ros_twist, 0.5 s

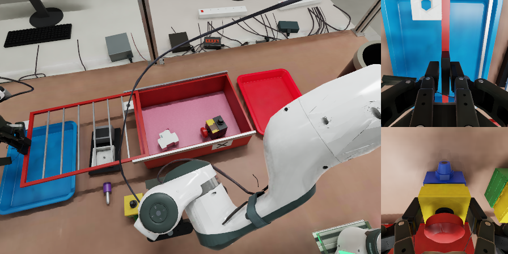R 294 41 51, 26 0 -97, 1 100 0, 63. L 555 495 149, 0 0 -100, 3 -100 0, 17. Camera 143 -7 790, 47 -10 -88, -22 -98 -1

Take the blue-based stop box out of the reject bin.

right_twist: {linear: {x: 0.001, y: 0.001, z: 0.000}, angular: {x: 0.00, y: 0.00, z: 0.00}}
right_gripper: {position: 0.023}
left_twist: {linear: {x: 0.000, y: 0.000, z: 0.000}, angular: {x: 0.00, y: 0.00, z: 0.00}}
left_gripper: {position: 0.016}
